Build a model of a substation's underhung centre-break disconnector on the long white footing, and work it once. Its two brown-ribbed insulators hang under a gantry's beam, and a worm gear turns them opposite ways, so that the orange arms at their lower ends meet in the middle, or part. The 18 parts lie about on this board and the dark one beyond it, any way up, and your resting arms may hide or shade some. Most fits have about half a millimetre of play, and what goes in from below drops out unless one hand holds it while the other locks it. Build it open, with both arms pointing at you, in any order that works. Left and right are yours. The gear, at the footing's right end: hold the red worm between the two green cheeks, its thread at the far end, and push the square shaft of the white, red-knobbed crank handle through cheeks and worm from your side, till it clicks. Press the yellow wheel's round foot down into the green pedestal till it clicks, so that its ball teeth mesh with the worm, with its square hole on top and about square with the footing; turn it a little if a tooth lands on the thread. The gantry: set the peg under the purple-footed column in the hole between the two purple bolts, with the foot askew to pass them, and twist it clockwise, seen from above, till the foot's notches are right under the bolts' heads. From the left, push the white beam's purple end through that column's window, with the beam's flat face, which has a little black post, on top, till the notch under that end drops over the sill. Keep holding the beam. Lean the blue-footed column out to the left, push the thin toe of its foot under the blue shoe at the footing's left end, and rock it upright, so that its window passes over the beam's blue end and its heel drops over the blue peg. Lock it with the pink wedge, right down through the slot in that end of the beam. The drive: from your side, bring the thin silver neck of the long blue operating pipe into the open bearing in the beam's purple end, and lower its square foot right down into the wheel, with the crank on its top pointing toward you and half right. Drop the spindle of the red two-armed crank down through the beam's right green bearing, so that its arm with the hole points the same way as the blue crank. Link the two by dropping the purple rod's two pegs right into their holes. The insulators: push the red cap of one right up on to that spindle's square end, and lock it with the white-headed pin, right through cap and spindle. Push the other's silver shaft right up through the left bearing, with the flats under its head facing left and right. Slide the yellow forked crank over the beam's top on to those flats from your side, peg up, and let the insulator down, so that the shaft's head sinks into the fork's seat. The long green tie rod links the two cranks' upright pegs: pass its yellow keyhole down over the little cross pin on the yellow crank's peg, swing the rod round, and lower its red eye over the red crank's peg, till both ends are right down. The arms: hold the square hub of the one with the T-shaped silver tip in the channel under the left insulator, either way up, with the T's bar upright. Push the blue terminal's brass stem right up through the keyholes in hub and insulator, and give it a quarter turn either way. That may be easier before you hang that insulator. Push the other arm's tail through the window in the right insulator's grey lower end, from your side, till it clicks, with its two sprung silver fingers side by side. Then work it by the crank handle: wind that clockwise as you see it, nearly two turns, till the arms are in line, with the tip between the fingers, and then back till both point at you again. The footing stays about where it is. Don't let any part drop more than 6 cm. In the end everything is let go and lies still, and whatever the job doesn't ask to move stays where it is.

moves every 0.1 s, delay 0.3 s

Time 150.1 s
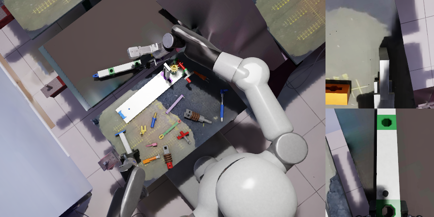C586 R471816328434573482473499596028e579749297 L461832224487596525409499458034e453734139

L500504501e500506501
L500503500e500506499
L500502500500500500467
L500501500500500500467
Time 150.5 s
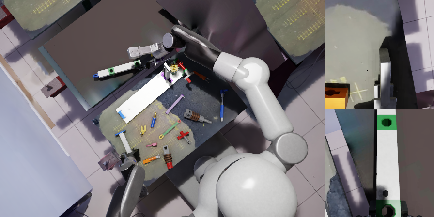C586 R471816328434573482473499596028e579749297 L461834224488596524409499459034e453734140

L500500500500500500479
L500500500500500500481
L500500501500500500481
L500500500500500500481
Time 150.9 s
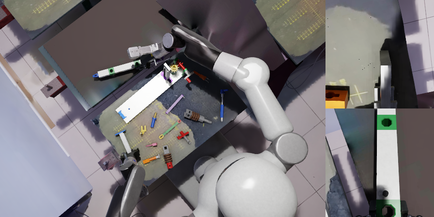C586 R471816328434573482473499596028e579748297 L461835224488596524409499458020e453735140

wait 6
R503479504499498500490 L501485501500500499490
R507457507499496500490 L502470503500500498490
R507451513501496501490 L505470511502499494490
R506459511501496501490 L509480515503498489490
R505465508501497500490 L510486515502498488490
R504464505501496500490 L510487515502498488490
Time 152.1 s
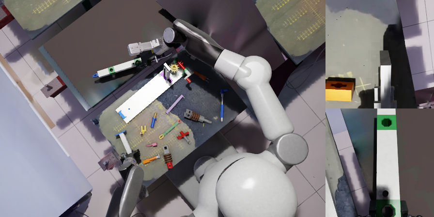C586 R473803329435573478468501595028e579744298 L463827224493597523409504458020e453734139

R504463504501496500490 L510488515502499488490
R503464504501496501490 L509489514502498488490
R496481488500494501490 L509489513502498488490
R489497473500492501490 L509489513502498488490
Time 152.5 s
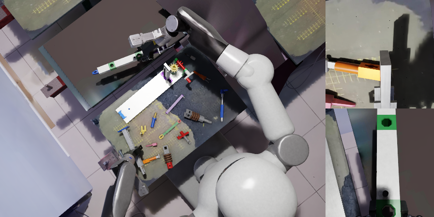C586 R475789332436573474463501593028e578737297 L468823229511596525413521456020e453733140

R487504464500490500490 L508491512501497488490
R487506465500491500490 L508492511501497488490
R486507465500491500490 L509492511501498488490
R487508465499491501490 L509492510501498488490
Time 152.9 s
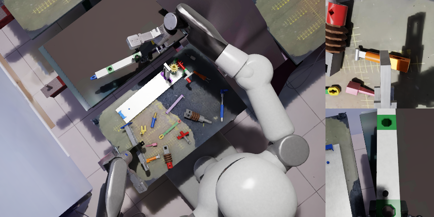C586 R473784324438572468454500589028e576735296 L473819234527592528420538453020e452732142

R487510464499491500490 L509492510501497487490
R487510465499492500490 L508493510501496487490
R487509464499491500490 L508493510501496488490
R502500468499493500490 L509492510500496487490
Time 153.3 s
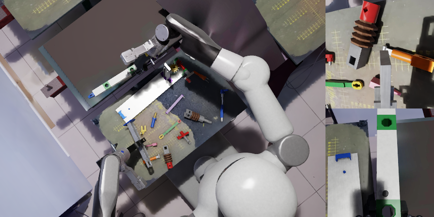C586 R467786310442571461444500583028e573735295 L476816238542585530430552451020e452733145

R515490472500496500490 L509492511500496486490
R520485482500498501490 L507494510501497488490
R522482487 L507495508501497489490
R526481489 L508493508500496488490
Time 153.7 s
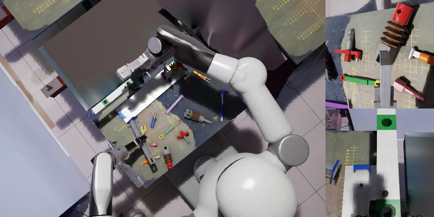C586 R467787297446571455436501577028e575735295 L480813242556576534444564447020e451734147

R528478491 L508493509500496488490
R517486495 L509493510500495485490
R505495499 L510493511500493483490
L509494511499493482490
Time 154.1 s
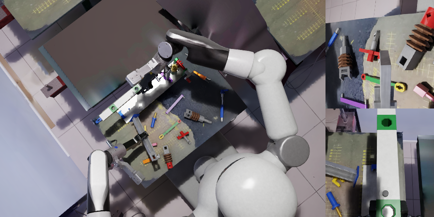C586 R477779292446571454436500576028e587730300 L483810245566565537459573445020e450735150

L510493510499493482490
L509494510499492482490
L509494510498492482490
L509495510498492483490
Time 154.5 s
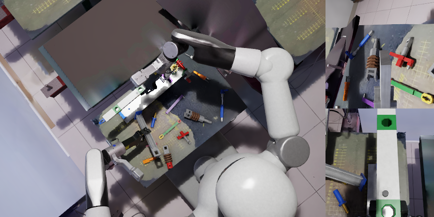C586 R478778291446570454436500576028e591729301 L487806249576547545484580442020e450738153

L509494510498492483490
L508494509498492483490
L508495508498491483490
L508495508497491483490
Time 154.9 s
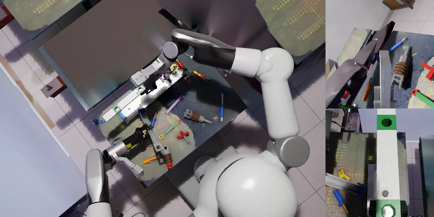C586 R478778291446570454436500576028e591729301 L490803254580528553512579440020e450741156

L508496508496491483490
L507495508496491483490e502514495
L507496507496491483490e502516493
L506495507497490483490
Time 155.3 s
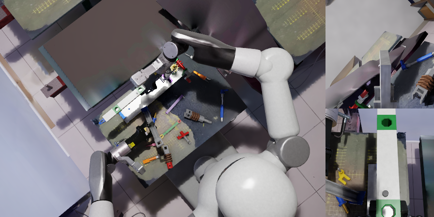C586 R478778291446571454436500576028e591729301 L492801257576511564539571441020e450745156

L506496507496490484490
L505496507495490484490
L505496506495490484490
L505497506495490484490
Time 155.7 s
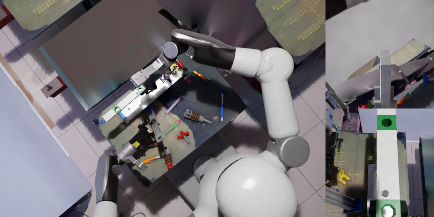C586 R478778291446571454436500576028e591729301 L495799261568497574563555445020e451749154

L505498506494490484490e503511490
L504498505494489485490e504511488
L503496505494489485490
Re499495499 L503497505493490484490
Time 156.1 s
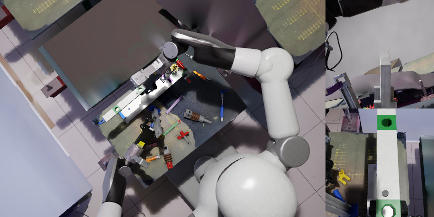C586 R478778291446571454436500576028e591729301 L496798264554490583581534452020e451751153

Re499494499 L503497505493490485490
R500499502 L504498504493490485490
R500498501 L504498503493490485490
L503499503492490486490
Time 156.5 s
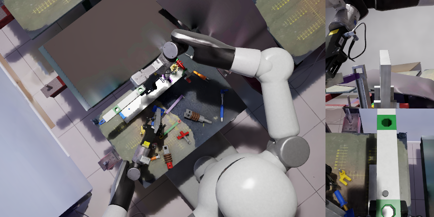C586 R478779291446570454436501576028e591728301 L496797266537489592593511464020e452754150

L502499503492490486490
L501499503492490486490
L501499503492490486490
L500500502492491486490e502506495
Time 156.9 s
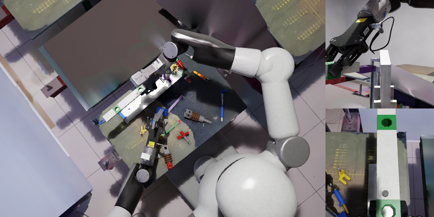C586 R478779291446570454436500577028e591728301 L497797267520494598597488479020e453755148

L500501501491491486490e502505495
L497502500491490486490
L498501500491491486490
L500500500495495492490
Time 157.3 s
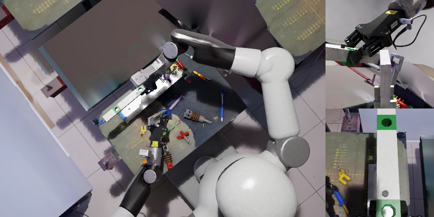C586 R478778291446571454436500576028e591728301 L496799268505505600594466497020e453756148

L502496501
L501497501
L501497501
L501498501
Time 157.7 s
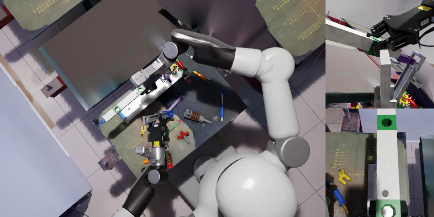C586 R478778291446571454436500576028e590727301 L495800268498513599589455508020e453756147

L501498501
L500498501
L500498501
L501498501
L500498501
L500498501
L500498501
L500498501
R500498500501499499490 L500498501
R501497501 L500498501
R500498501
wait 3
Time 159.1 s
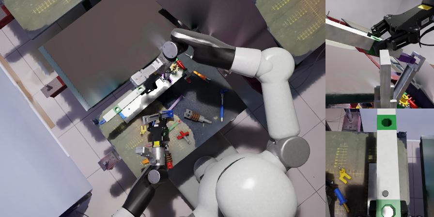C586 R478777291447571454435500576028e590727301 L495799268498513599589455507020e453756147

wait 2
R503500503501500499490
R505500505
R504499505
R504500504
R504500504
R504500504
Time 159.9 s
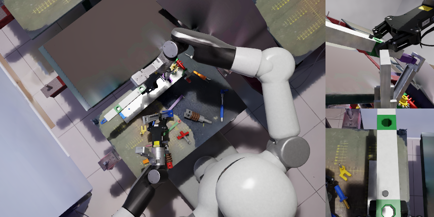C586 R480778293448572455435500576028e591726301 L495799268498512599589455507020e453756147

R504499504
R504499504
R504499504
R503500502
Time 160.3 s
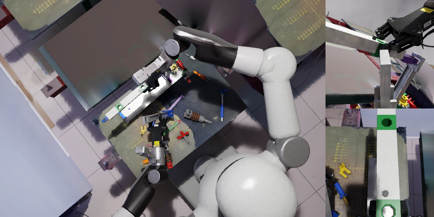C586 R481778294447572455435500576028e592726301 L495799268498512599589455507020e453756147

hold
hold
hold
hold
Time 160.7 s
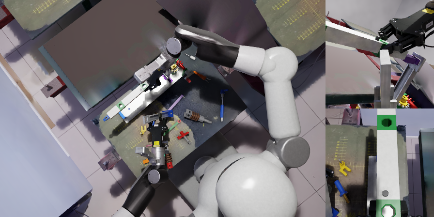C586 R482777295447572455435500576028e593726301 L495799268498512599589455507020e453756147

R505500505
R510500509
R512500511
R512500512
R512500511
R512500512
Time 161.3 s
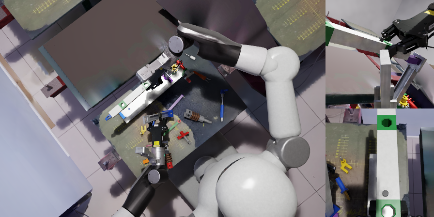C586 R485777297447572455435500576028e595726302 L495799268498512599589455507020e453756147

R511500511
R509500509
R508499508
R505499505
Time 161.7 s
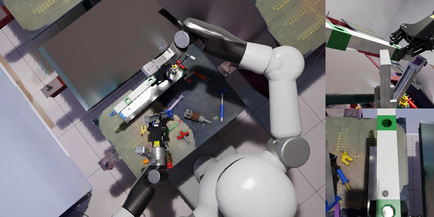C586 R490777301448572455434500575028e598726303 L495799268498512599589455507020e453756147

R504500504
R505500504
R506499505e502494499
R505499505e502493499
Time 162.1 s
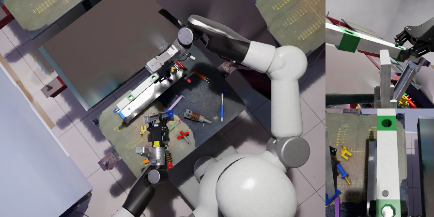C586 R492777303447572455435500576028e600726303 L495799268498512599589455507020e453756147

R504500505
R502499502
hold
hold
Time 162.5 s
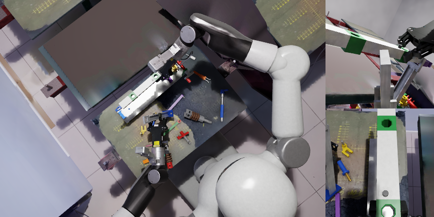C586 R494778305448572455435500576028e601725303 L495799268498512599589455507020e453756147

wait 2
R500502502499500501490
R500504502498500501490
R498504500
R496503499
R495502497
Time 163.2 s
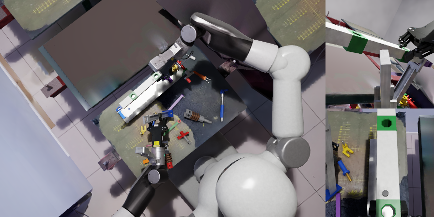C586 R494777305447571454434500575028e601725303 L495799268498512599589455507020e453756147

R494501496
R496501496
R498501497
R499501498
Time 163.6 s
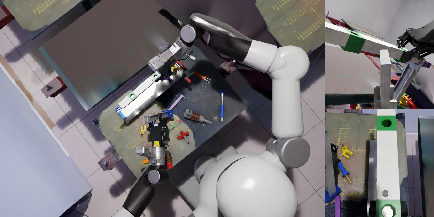C586 R493778305447571454435500576028e601726303 L495799268498512599589455507020e453756147

hold
hold
R499501498
R499501499
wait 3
L487494495499498501490
L474489490499496501490
L468487489499494502490
L467488490498493502490
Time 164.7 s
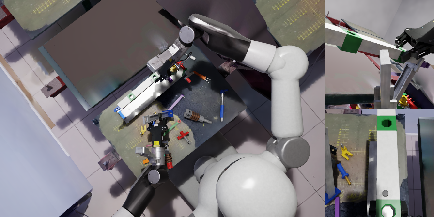C586 R493778304447571454435500576028e600726303 L494798267498513599589455508020e453755145

L466488491497492502490
L467489491498492503490
L466491493498492503490
L463493494496490503490
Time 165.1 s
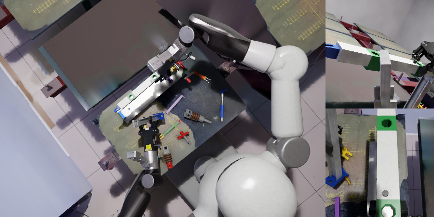C586 R493778304447571454435501576028e600726303 L481794263488516598589458518020e454750137

L465492495497490503490
L466495500497489503490
L463501503495486504490
L475501504497491503490
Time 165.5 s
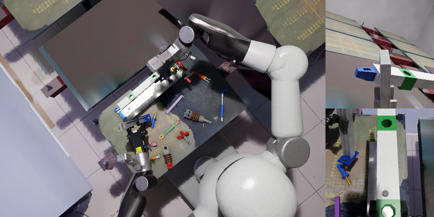C586 R493778304447571454435501576028e600726303 L467790261475519595587462530020e455746133

L482505510497491503490e495512518
L479511513496488504490e493517528
L488512512497492502490
L496512511498494501490
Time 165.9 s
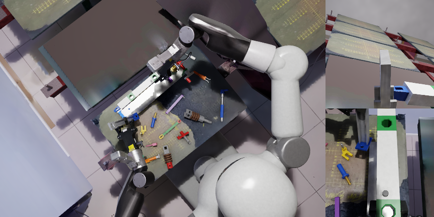C586 R493778304447571454435501576028e600726303 L455791263458522588582468547020e454748138

L498512510498494501490
L502511511498496501490
L500509508498497501490
L500508507499498501490
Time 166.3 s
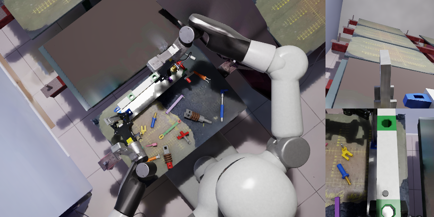C586 R493778304447571454435501576028e600726303 L452795267448524582577472557020e452752147

L499507505499498501490
L499507505499497501490
L499507505499497501490
L500507505
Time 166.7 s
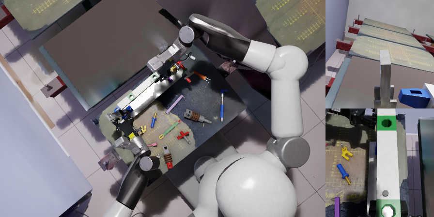C586 R493778304447571454435501576028e600726303 L452798271445525580576474560020e452755154

L499505503
L499502500
hold
hold
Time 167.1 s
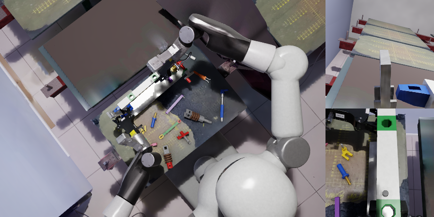C586 R493778304447571454435501576028e600726303 L452800272443525578574475562020e452757157

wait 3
L499505499
R500500499499499500490 L499508499499499500490
L500511499
L502511500
L498509498
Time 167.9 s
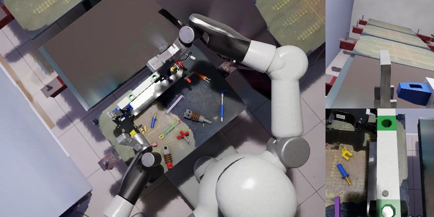C586 R493778304447571453434501575028e600726303 L451801272442525578574475563020e452758158

L496505496
L494502495
Re498494498 L494502494
Re498493498 L499502498498500502490
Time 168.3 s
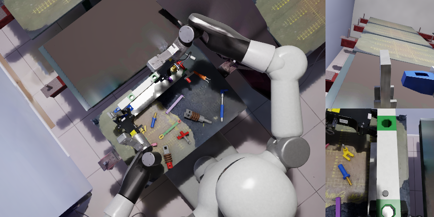C586 R493778304447570453434501575028e600726303 L451804272442525578574475563020e452758158

R501500502 L502502501496499504490
L503502503495499505490
L502502503496500504490
hold
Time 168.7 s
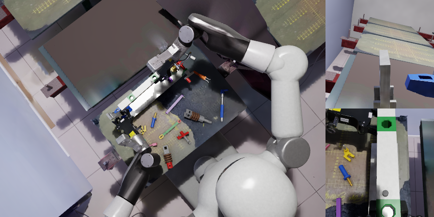C586 R493778304447570452434501575028e599724302 L451804271442526577575478563020e452758157

Le501504499
Le501504498
hold
hold
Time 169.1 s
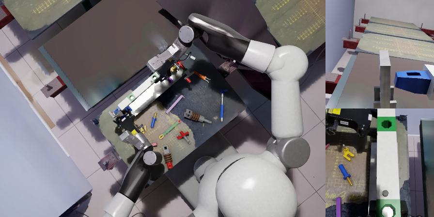C586 R493778304447570452434501575028e599724302 L452804272441526576575483564020e452759159

hold
L500501500498499501490
R500499500499500501490 L502501501497499501490
L503501502497500502490
L502501502497500502490
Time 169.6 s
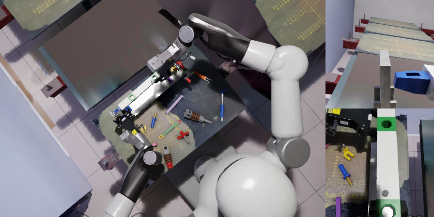C586 R493778304447570452434501575028e599724302 L451805272441527576575484564020e453759159

L503500502497500502490
L503500502498500502490
L504501503497500504490
L505501505495500505490
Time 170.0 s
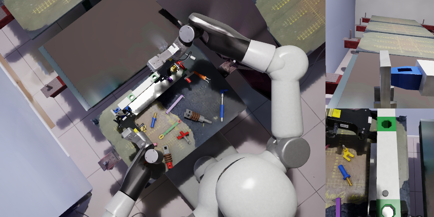C586 R493778304447570452434501575028e599724302 L452805273440528575575489565020e453760162

L504501504496500504490e503507506
Re498494498 L503501503498500503490e503508503
Re498494498 L503502502498500503490
L502501502
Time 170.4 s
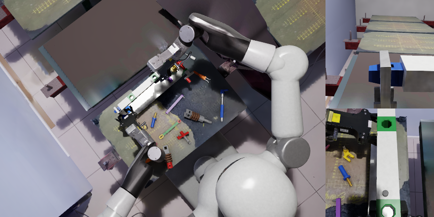C586 R493778304447570452434501575028e599724302 L454805274438528573576497565020e453760165

L502501501
hold
hold
hold
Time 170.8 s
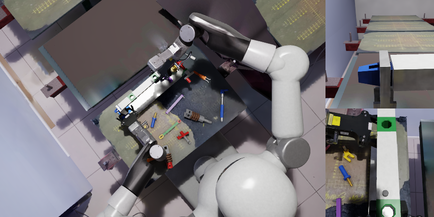C586 R493778304447569452434502575028e599723302 L455805275437528573576500565020e454762166

R500500500500500500514 L501501500500500500514
R500500500500500500508 L501500500500500500508
R500500500500500500506 L501501500500500500506
L500501500
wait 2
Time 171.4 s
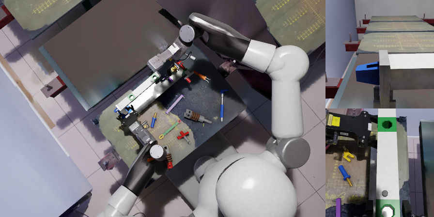C586 R493778304447570452434501575036e599723302 L455805275437527573576500565028e454762165

L507498491
L513495483
L510492474
L503490468
L499492474e501500471
L488494478e502498467
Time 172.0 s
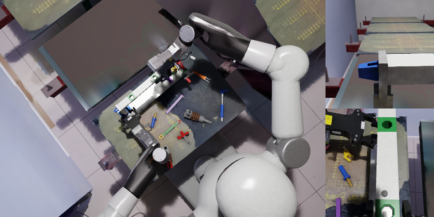C586 R493778304447570452434501575036e599723302 L458803269438527573576500565028e453761162

L479495476
L473494474
L469497483
L464499490
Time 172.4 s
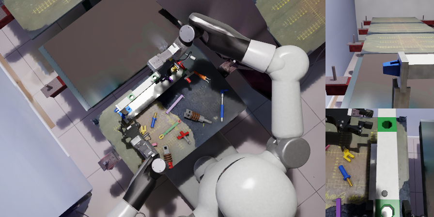C586 R493778304447570452434501575036e599723302 L455800259438527573576500565028e453759150

Re498494498 L462499492
Re498494498 L462501497
L462503502
L465503503
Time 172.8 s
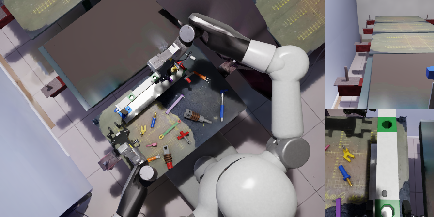C586 R493778304446569451434502575036e599723302 L442799255438528573576500564028e454753140

L477500501e502502496
L482501503e501504499
L484506504
L485506505
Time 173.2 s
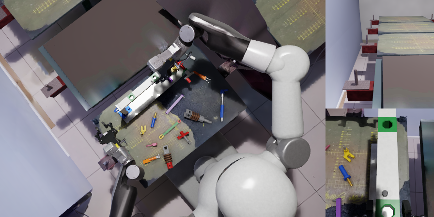C586 R493778304447570452434502575036e599721301 L430800256437527573576500565028e455752138

L488503505
L490502504
L491501503
L493501503
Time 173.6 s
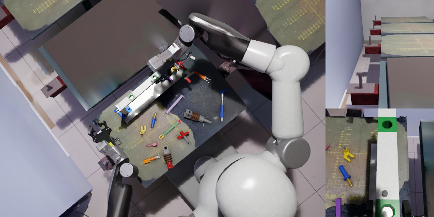C586 R493778304447570452434501575036e599721301 L424802258437528573576500565028e455753138

L493500503
Re498494498 L493500503
Re498494498 L493501503
L496500502
